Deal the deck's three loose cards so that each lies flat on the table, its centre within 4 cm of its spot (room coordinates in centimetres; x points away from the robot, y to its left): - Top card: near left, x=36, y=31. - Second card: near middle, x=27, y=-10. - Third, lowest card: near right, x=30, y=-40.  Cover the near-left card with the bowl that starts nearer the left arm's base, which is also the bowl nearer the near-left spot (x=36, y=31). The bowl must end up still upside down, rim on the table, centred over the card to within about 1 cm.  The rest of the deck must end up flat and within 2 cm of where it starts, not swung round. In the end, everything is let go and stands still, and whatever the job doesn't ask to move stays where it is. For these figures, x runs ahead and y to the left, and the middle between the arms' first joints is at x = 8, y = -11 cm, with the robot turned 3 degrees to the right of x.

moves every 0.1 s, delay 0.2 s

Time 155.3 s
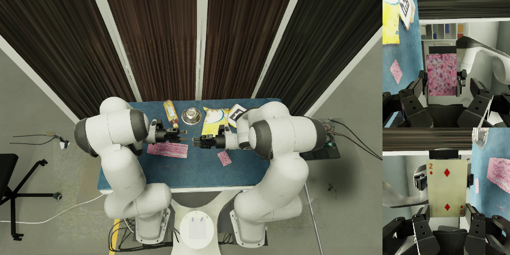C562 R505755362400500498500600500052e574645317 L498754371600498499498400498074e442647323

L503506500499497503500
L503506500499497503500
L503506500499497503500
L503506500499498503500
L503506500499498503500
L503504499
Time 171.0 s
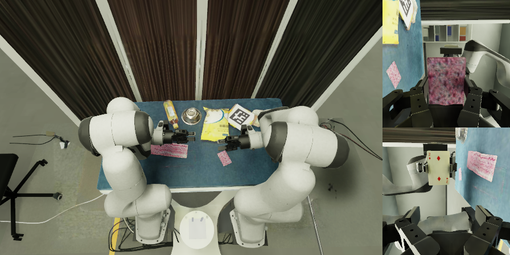C562 R538756357402517490517599501085e583641307 L507755370600500501500400500052e446646322

R602513498503497460500e493489455
R612508498503499457500e489490455
R620501498504501455500e484492456
R625493496504502454500e480494458
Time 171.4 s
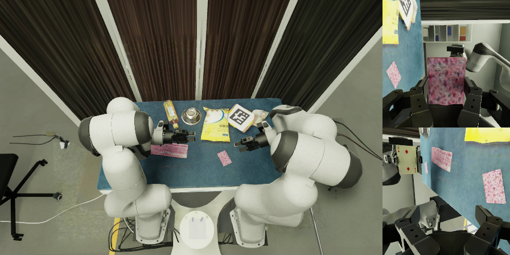C562 R566761355415551487551586506085e584637295 L507755370600500501500400500052e446646322

R626484494504504455500e476496462
R623475492503505456500e474498467
R616468490503505458500e472499472
R606463488502505461500e473501477
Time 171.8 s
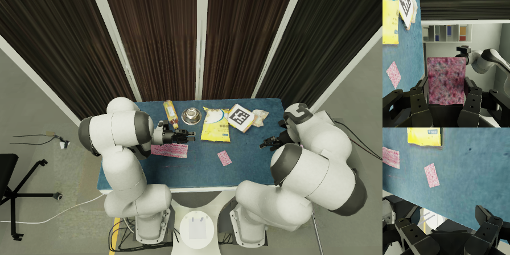C562 R604760354446584492584554508085e580635281 L507755370600500501500400500052e446646322

R592462488502504465500e474501482
R576464489501504470500e477502488
R558470491501503476500e482502493
R539479495500502484500e488501498
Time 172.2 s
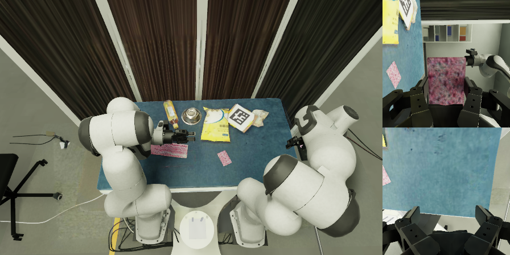C562 R636749350482598499598518504085e573635273 L507755370600500501500400500052e446646322

R523489499499500490500e494500502
R513496502499499494500
R508500504499499496500
R507501505499499497500
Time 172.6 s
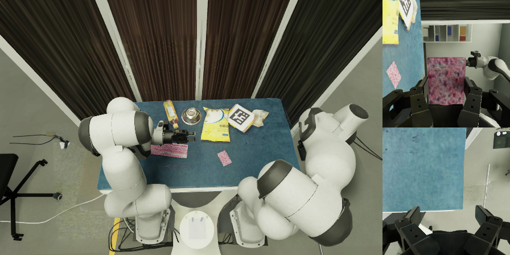C562 R647742348497600501600503502085e569636269 L507755370600500501500400500052e446646322

R507501504499499497500
R507501504499499497500
R507501504499499497500
R507501504499499497500
R506501504499499497500
R505502503
R504502502
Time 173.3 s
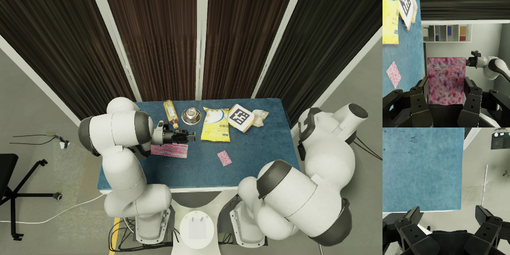C562 R647742348498600501600502502085e568636269 L507755370600500501500400500052e446646322

R504503501
R504503501
R504503501
R503503501
R503503501
R503503501
R503503501
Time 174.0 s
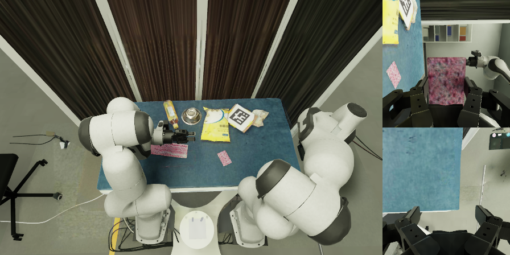C562 R648742349500600501600500503085e568636270 L507755370600500501500400500052e446646322

R503503501
R502502501
R501501501
hold
hold
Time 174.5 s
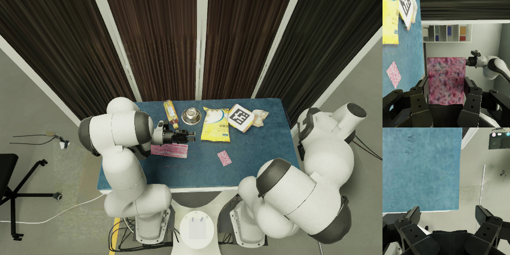C562 R648742349500600500600500503085e568636270 L507755370600500501500400500052e446646322

R501499501
R501499501
R501499501
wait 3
L501501498500501501490e501500499
L504504491498504503490e503499498
L508508480495509506490e506497495
L511514468491514511490e510495491
L513520456489518516490e513493487
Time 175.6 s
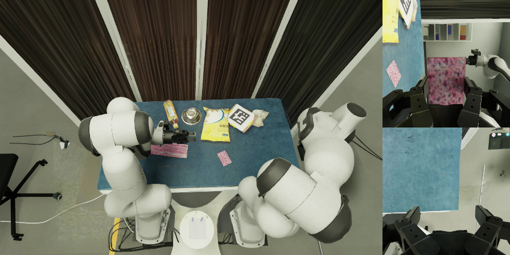C562 R649742349500600500600500503085e569636271 L508755369600500499500400501052e446645321

L512524446487521520490e516490482
L508527438487523525490e517489477
L502530433488525530490e517487472
L494532432489525534490e517486467
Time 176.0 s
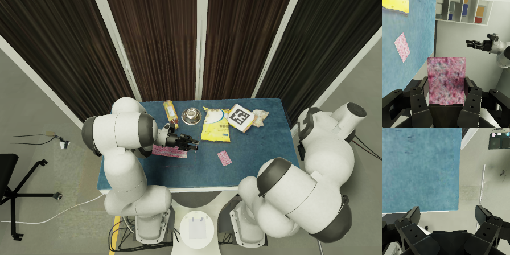C562 R649742349500600500600500503085e569636271 L512761357597513479515402512052e450644319

L487532435492525537490e515486463
L480531440496525540490e513486460
L474530449501524541490e509486458
L470528460507522541490e505487456
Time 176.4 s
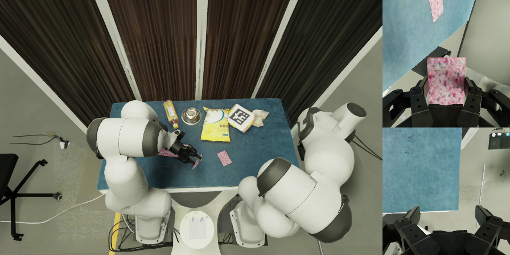C562 R649742349500600500600500503085e569636271 L511771337578538450551415515052e455641313

L469524472513520540490e501488455
L471520483518518537490e497489455
L477515492523516533490e493490455
L485510500526515528490e489492457
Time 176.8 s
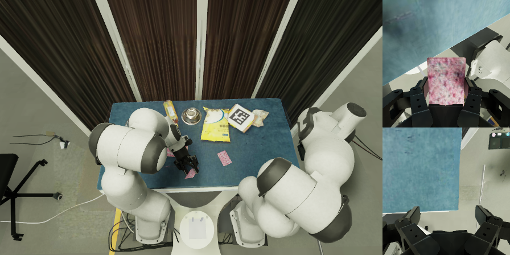C562 R649742349500600500600500503085e569636271 L503780326541566436583444495052e459638303

L493505505529513523490e486493459
L502501509530512517490e483495463
L509497510529510512490e481496467
L514494508528509507490e479497471
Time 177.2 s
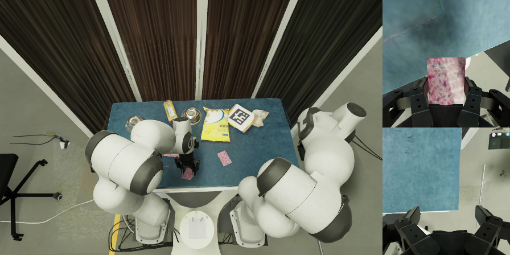C562 R649742349500600500600500503085e569636271 L499783328507587452593477471052e458636292

L518491506526508503490e479498474
L520490502523507500490e479499478
L520490499519506497490e480500482
L517492496515505496490e482500485
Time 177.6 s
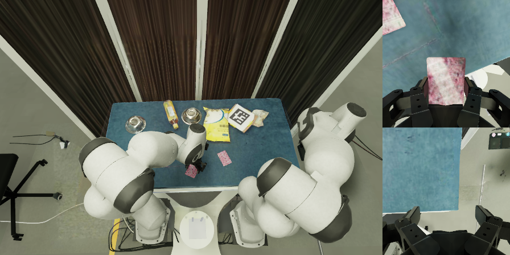C562 R649742349500600500600500503085e569636271 L505781332494597478590496458052e454635285

L512494495511504496490e485500489
L506498495508503497490e489500492
L500501496504502499490e493500495
L497503496
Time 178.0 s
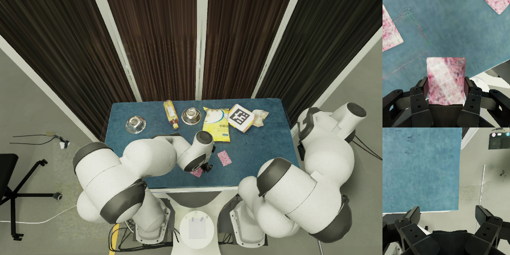C562 R649742349500600500600500503085e569636271 L512777333496600494588501453052e450635280

L495504497
L495504496
L495504496
L495504496
L495504496
L495504496
L496504497
L498502498
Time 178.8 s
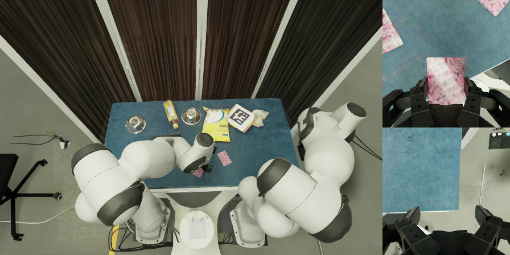C562 R649742349500600500600500503085e569636271 L513777332496600496588502452052e449635280

hold
hold
hold
L500507500
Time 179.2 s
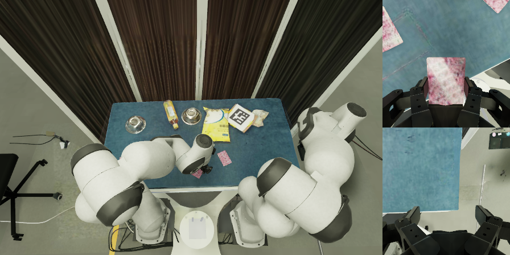C562 R649742349500600500600500503085e569636271 L512778332496600497587502451052e448635280

L500514500
L500527500
L501539501
L502547501500500500490
L502551502
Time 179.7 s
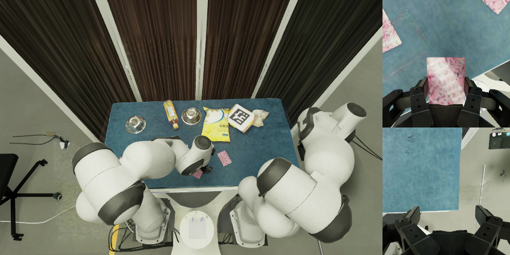C562 R649742349500600500600500503085e569636271 L512780332498600498587501451052e451635281

L502546502500500500490
L502540502
L502532502
L503526502500499500490
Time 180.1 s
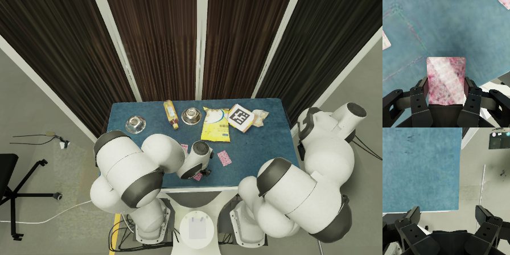C562 R649742349500600500600500503085e569636271 L512791332499600500587500451052e461636290

L504521503
L504519504
L503516503
L504512504
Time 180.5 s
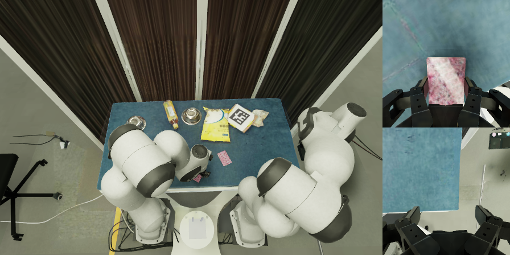C562 R649742349500600500600500503085e569636271 L512797332500600500588500452052e468638296

L504510504
L504508504
L504507504500500501514
L504507504500500501507
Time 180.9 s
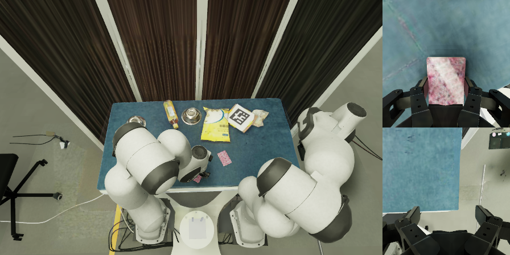C562 R649742349500600500600500503085e569636271 L511799331500600500588500452052e471639298

L503507503499500501507
L503507503
L503507503
L503507503
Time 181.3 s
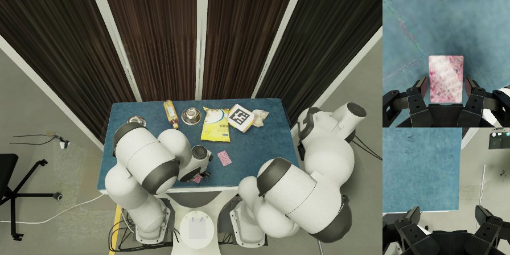C562 R649742349500600500600500503085e569636271 L512799332500600501588500452059e471639298

L503507503
L503507503
L503507503
L502505502
L500503502
L499501502500501500513
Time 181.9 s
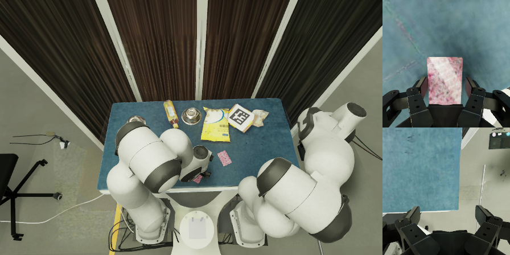C562 R649742349500600500600500503085e569636271 L513800332500600500588500452059e472640299

L499500502500501500513
L499500502500501500509
L499500502
L499500502
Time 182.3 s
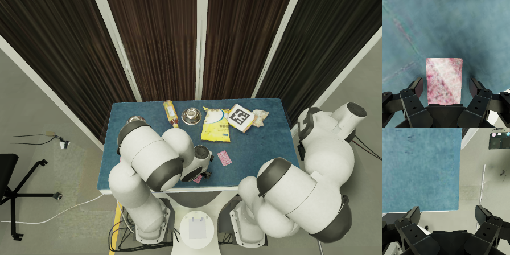C562 R649742349500600500600500503085e569636271 L513801332500600500588500452072e473640300

L499499502
L499499502
L498499502
L498499502
L498499502
L498492502
L498485502499501501500
L500469503
L501455504
L513450514500501500513
L523451524502501498513
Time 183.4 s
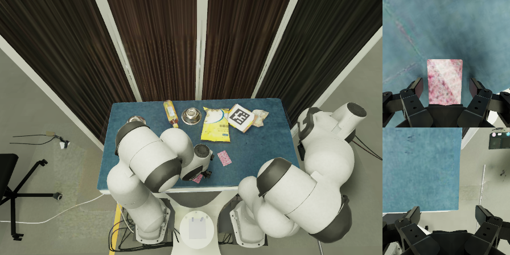C562 R649742349500600500600500503085e569636271 L513799333499600499588501452072e471639298

L536464537502501499510
L545479546
L549492550
L551501553499501504500
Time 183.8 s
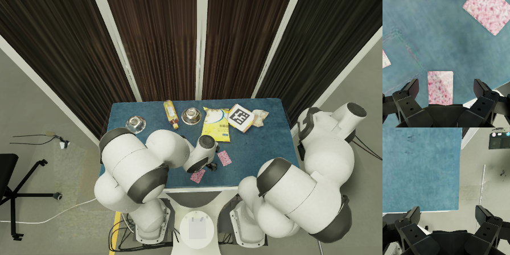C562 R649742349500600500600500503085e569636271 L521786341501600502588500453085e464637293

L545511547499501505500
L540517542499501505500
L528526532499501505500
L519531524500501505500
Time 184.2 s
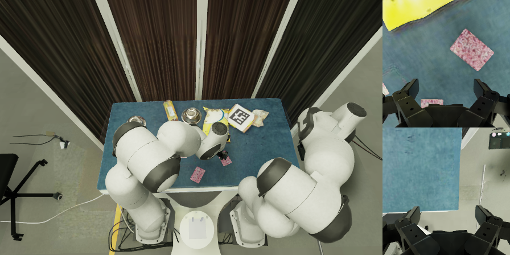C562 R649742349500600500600500503085e569636271 L536784355502600502588500452085e472640300

L509529515500500505500
L503525510500500503500
L502515507
L501506505
